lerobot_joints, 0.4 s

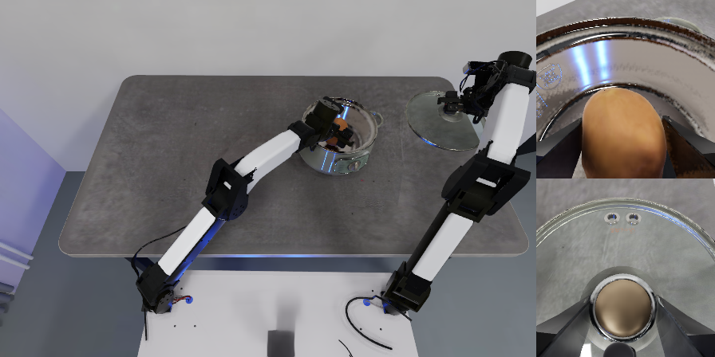R joints -27 119 129 -65 -14 -18, 478 -501 229, 55 -5 -83, -10 -99 0, 45. L joints -45 153 145 -25 -2 0, 502 -198 118, 60 -58 -56, -70 -72 0, 59. Camera -133 31 834, 53 -1 -85, 0 -100 1
{"right_j1.pos": -26.8, "right_j2.pos": 119.5, "right_j3.pos": 128.7, "right_j4.pos": -64.8, "right_j5.pos": -13.9, "right_j6.pos": -17.5, "right_grip.pos": 52, "left_j1.pos": -45.2, "left_j2.pos": 152.6, "left_j3.pos": 144.7, "left_j4.pos": -24.5, "left_j5.pos": -2.0, "left_j6.pos": -0.1, "left_grip.pos": 67}

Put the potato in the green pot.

{"right_j1.pos": -26.8, "right_j2.pos": 119.5, "right_j3.pos": 128.7, "right_j4.pos": -64.8, "right_j5.pos": -13.9, "right_j6.pos": -17.5, "right_grip.pos": 0, "left_j1.pos": -45.2, "left_j2.pos": 153.8, "left_j3.pos": 146.6, "left_j4.pos": -25.6, "left_j5.pos": -2.1, "left_j6.pos": 0.4, "left_grip.pos": 82}
